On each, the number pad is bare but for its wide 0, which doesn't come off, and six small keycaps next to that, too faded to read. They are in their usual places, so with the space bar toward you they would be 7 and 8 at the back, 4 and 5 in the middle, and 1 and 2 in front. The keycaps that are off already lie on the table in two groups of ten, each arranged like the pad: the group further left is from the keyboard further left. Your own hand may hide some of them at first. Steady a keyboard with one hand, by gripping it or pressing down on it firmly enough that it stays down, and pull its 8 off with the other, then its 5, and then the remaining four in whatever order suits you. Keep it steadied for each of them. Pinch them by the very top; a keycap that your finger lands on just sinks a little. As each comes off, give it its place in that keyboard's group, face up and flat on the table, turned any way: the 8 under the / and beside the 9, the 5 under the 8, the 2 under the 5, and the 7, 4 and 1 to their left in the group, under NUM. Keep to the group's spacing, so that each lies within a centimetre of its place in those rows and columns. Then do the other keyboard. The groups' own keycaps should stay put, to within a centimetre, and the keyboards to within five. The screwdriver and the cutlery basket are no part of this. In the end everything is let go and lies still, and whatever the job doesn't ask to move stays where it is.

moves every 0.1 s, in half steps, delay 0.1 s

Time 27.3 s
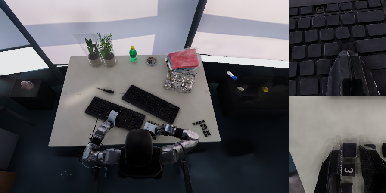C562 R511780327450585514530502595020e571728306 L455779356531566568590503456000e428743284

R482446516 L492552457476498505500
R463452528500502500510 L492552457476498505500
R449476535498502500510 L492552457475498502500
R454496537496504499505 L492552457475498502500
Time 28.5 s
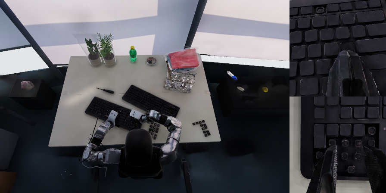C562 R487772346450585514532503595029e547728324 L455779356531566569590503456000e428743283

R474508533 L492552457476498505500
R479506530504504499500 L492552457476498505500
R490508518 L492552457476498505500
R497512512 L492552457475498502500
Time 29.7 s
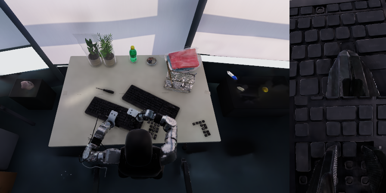C562 R483778351450585517535502594029e541729325 L455779356531566569590503456000e428743283

L492552457474498504500
L492552457474498504500
L492552457476498505500
L492552457476498505500
L492552457477498503500
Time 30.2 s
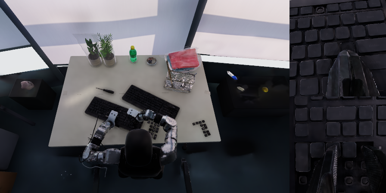C562 R482778351450585517534502594029e541729325 L455779356531566569590503456000e428743284

R500502500500500500471 L492552457475498502500
R502502500500500500471 L492552457474498504500
R501492502500500500485 L492552457474498504500
R497482503498500500487 L491552459474498504500
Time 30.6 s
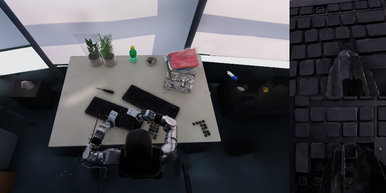C562 R482778351450585517534501594014e541729325 L455779356531566569590503456000e428743283

R499470504498500500487 L491552459476498505500
R501462504500502500487 L491552459476498505500
R529464492500500502490 L492552457476498505500
R549474476 L492552457476498505500
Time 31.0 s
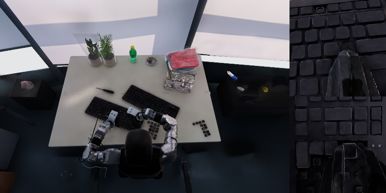C562 R484775352452586517534501594014e542727326 L455779356531566568590503456000e428743284

R538482476501496506490 L492552457475498502500
R535486471501492506490 L492552457474498504500
R544486469501492506490 L492552457474498504500
R553488473501494504490 L491552459476498505500
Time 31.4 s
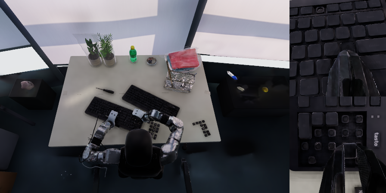C562 R495774348453587516534501594014e552727323 L455779356531566569590503456000e428743283

R547488466501492506490 L492552457476498505500
R553488467500494508490 L492552457476498505500
R552488471501494506490 L492552457475498502500
R526502484503494507490 L492552457475498502500
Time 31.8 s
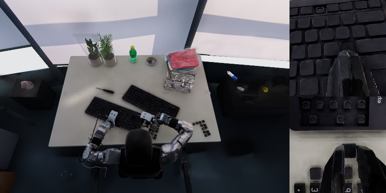C562 R507774342452587514533502595014e563725316 L455779356531566569590503456000e428743284

R506518491503494507490 L492552457474498504500
R499540498503498505490 L491552459476498505500
R499550504 L489552458476498505500
R497534505 L492552457476498505500
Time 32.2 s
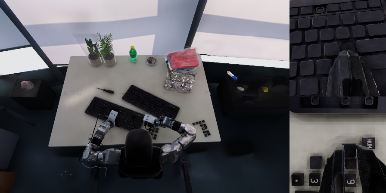C562 R510779340450586513530503595014e567725313 L455779356531566569590503456000e428743284

R499512506 L492552457476498505500
R502506500 L492552457474498504500
R502506499 L492552457474498504500
R498500501 L492552457474498504500
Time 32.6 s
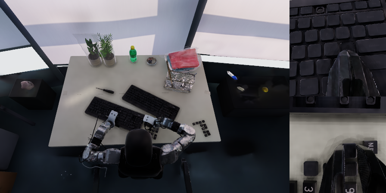C562 R509781341449585515530501595014e567727312 L455779356531566569590503456000e428743283

R493494503 L492552457476498505500
R496494501498500500514 L492552457476498505500
R498496501498500501507 L492552457476498505500
R498496501 L492552457475498502500
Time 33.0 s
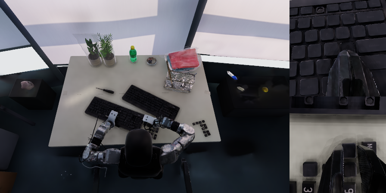C562 R509781341450586515530501595019e566727313 L455779356531566569590503456000e428743283

R497494503 L492552457475498502500
R495494503 L492552457474498504500
R495494503e499508498 L489552458476498505500
R497496503e499508496 L489552458476498505500
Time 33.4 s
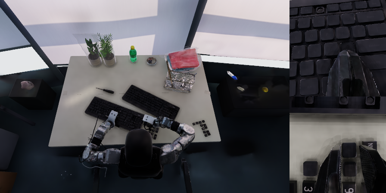C562 R509781341450586514530502595021e566727313 L455779356531566569590503456000e428743283

R486470505 L491552459476498505500
R474442506 L492552457474498504500
R447450506500502500509 L492552457474498504500
R431476504498504501509 L492552457474498504500
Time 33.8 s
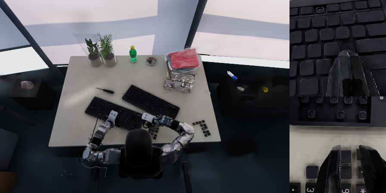C562 R506775343450585516530500595023e563727315 L455779356531566569590503456000e428743283

R437496506496504499505 L492552457476498505500
R443500515497508497500 L492552457476498505500
R438500518499508498500 L492552457477498503500
R439500515498506500500 L492552457475498502500
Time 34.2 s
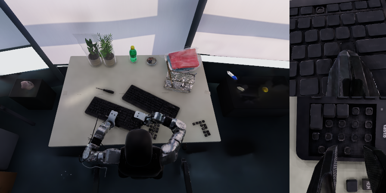C562 R493773344449585515531501595029e553729321 L455779356531566569590503456000e428743284

R453504516499506498500 L492552457474498504500
R460508513498506500500 L492552457474498504500
R465510508 L491552459476498505500
R471508508 L491552459476498505500
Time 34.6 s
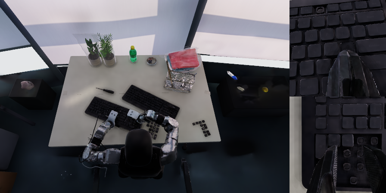C562 R483773346450585515533503594029e543730324 L455779356531566569590503456000e428743283

R484504507 L492552457474498504500
R495510505 L492552457474498504500
R500514500 L492552457474498504500
R500516500 L492552457476498505500
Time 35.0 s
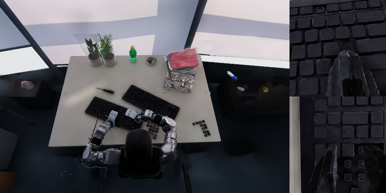C562 R480774347450585516534502594029e540731325 L455779356531566569590503456000e428743284

R500516498 L492552457476498505500
R502518499 L492552457476498505500
R502518499 L492552457475498502500
R502514499 L492552457475498502500
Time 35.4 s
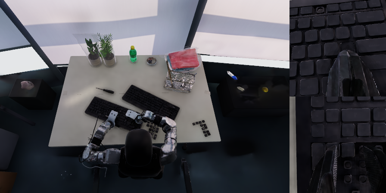C562 R481777347450585516534502594029e541732324 L455779356531566569590503456000e428743283

R500508498 L492552457474498504500
R500504498 L491552459476498505500
L489552458476498505500
L492552457476498505500
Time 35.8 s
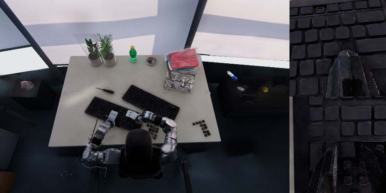C562 R481778347450585516534502594029e541732324 L455779356531566569590503456000e428743284

L492552457474498504500
L492552457474498504500
L492552457474498504500
L492552457476498505500
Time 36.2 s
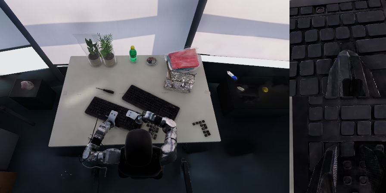C562 R481778347450585517534502594029e541732324 L455779356531566568590503456000e428743284

L492552457476498505500
R499500498500500500471 L492552457477498503500
R499500498500500500471 L492552457475498502500
R500492502500502498485 L492552457474498504500
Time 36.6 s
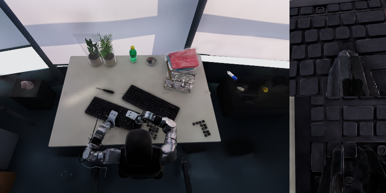C562 R481778347450585516534502594015e541732324 L455779356531566569590503456000e428743283

R498482501500502498487 L492552457474498504500
R499470504500502500487 L491552459474498504500
R499460504500500502487 L491552459476498505500
R527466490 L490552457476498505500
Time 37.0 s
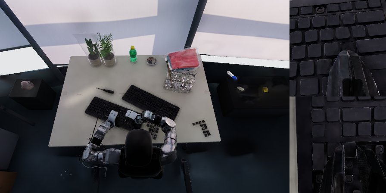C562 R481776347451586517535502594014e541732324 L455779356531566569590503456000e428743284

R551478475501496502490 L492552457476498505500
R543486475 L492552457474498504500
R539486472501492502490 L492552457474498504500
R548490468499494504490 L492552457474498504500
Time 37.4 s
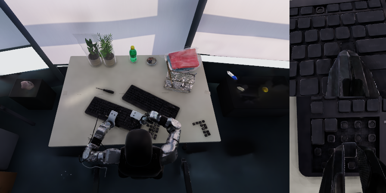C562 R489773344452586517534501594014e549731322 L455779356531566569590503456000e428743283

R561492469 L492552457476498505500
R556492464501492504490e569478467 L492552457476498505500
R555490466501492506490e571472461 L492552457476498505500
R552494463501492506490 L492552457475500502500
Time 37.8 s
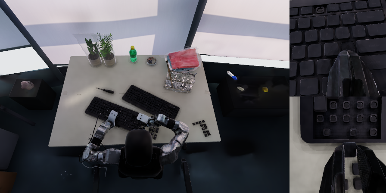C562 R502773339452586516533501594014e560729317 L455779356531566569590503456000e428743283

R527510471499494506490 L492552457475500502500
R511522488503496505490 L492552457474498504500
R500542498 L492552457476498505500
R502556500 L492552457476498505500
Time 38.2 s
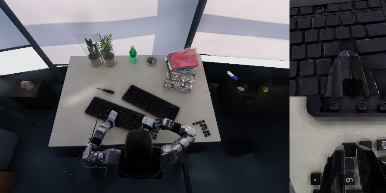C562 R508776334450585514531503595014e567728311 L455779356531566568590503456000e428743283

R501540504 L492552457476498505500
R499518504 L492552457474498504500
R501506502 L492552457474498504500
R504506501 L492552457474498504500
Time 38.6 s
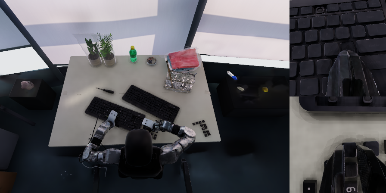C562 R507781335448584514530502595014e567730310 L455779356531566569590503456000e428743283

R500500502 L492552457476498505500
R495494503 L492552457476498505500
R495494503499500498514 L492552457476498505500
R497496503498500500507 L492552457474498504500
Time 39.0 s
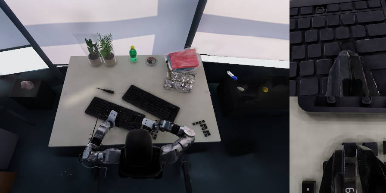C562 R507781335450585514530501596015e567730310 L455779356531566569590503456000e428743283

R499498504 L492552457474498504500
R500498502 L492552457474498504500
L492552457476498505500
L492552457476498505500
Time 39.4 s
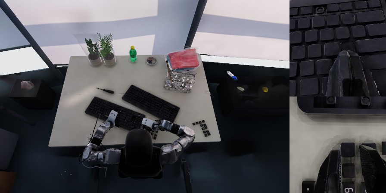C562 R507780335450585514530502595021e566730312 L455779356531566568590503456000e428743284

L492552457476498505500
R487472503 L492552457474498504500
R474444506 L492552457476498505500
R451452509500502500509 L492552457476498505500
R434476509498504500509 L492552457476498505500
R440494511496506499505 L492552457474498504500
